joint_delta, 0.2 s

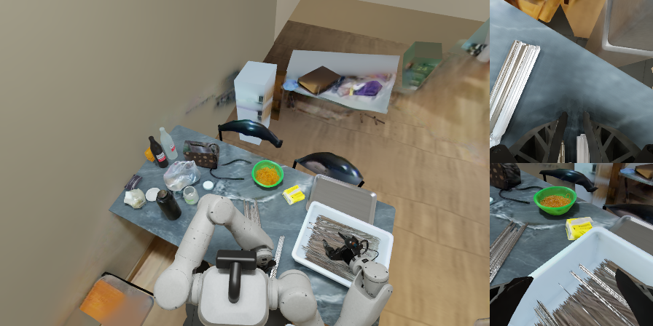R joints -131 -64 167 -129 15 49 82, 255 -403 275, 75 32 -58, 37 -93 -3, 82. L joints 164 109 -136 -104 -40 10 -33, 140 -101 20, -21 -2 -98, -15 99 1, 19. Camera -113 -37 1370, 56 3 -83, 5 -100 0

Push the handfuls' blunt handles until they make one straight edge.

L508501512517507486500499
